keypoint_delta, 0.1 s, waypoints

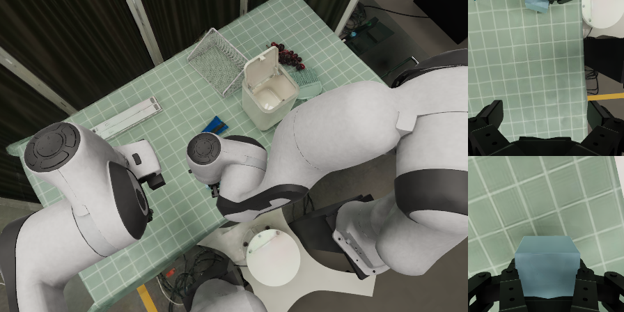R -69 892 174, -2 100 0, 24 1 -97, 39. L -213 660 92, 2 100 -4, 46 -4 -89, 85. Camera 964, 0 96 27, 100 0 0

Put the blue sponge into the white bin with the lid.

R528430540516500463492500537
